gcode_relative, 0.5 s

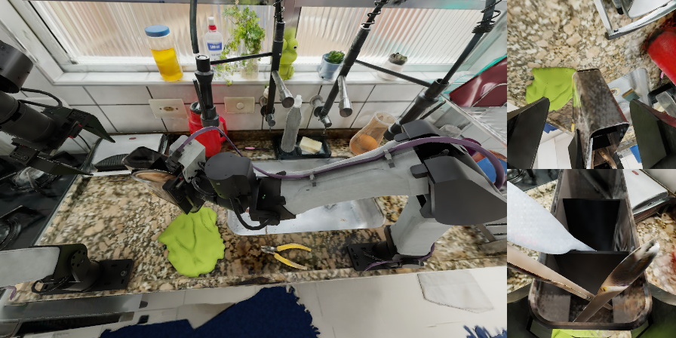R 165 157 185, 47 87 -16, 88 -48 -1, 63. L 222 345 236, 28 -10 -96, 88 -38 29, 86. Camera -83 0 561, 60 -7 -79, -7 -100 3

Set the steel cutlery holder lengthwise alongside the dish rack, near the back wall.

T1 G91 G1 X9.1 Y-62.6 Z3.3 A0.3 B-0.5 C-1.1 S22.5
T2 G91 G1 X3.7 Y6.1 Z3.1 A-1.3 B-1.5 C-0.1 S86.7
